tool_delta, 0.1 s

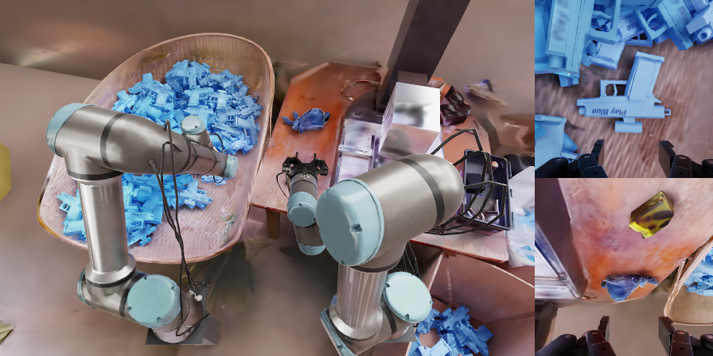R 104 819 612, 12 45 89, -99 0 13, 55. L -248 1058 718, 8 100 5, 99 -8 12, 59. Camera 1461, -2 84 54, 100 3 0

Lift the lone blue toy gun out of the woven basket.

R500500500500500500501 L500497552495498501499
